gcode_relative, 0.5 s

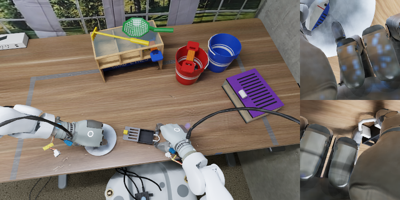R 375 -55 10, 9 29 -95, -95 30 0, 26, tips -56 -144 233, -53 -180 234, -23 -143 136, -2 -144 133, 17 -150 125. L 401 192 26, 38 13 -92, 12 -99 -9, 34, tips -80 142 219, -80 186 221, -45 148 126, -24 151 123, -4 157 116. Camera 158 3 772, 46 -6 -89, -15 -99 -1

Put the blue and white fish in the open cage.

T1 G91 G1 X0.0 Y0.0 Z0.0 A0.0 B0.0 C0.0 S0.0
T2 G91 G1 X0.4 Y0.4 Z-4.7 A0.2 B0.4 C-0.1 S21.4
T2 M100 (thumb) 2.7 5.4 -1.7
T2 M100 (index) 2.9 -6.9 -1.6
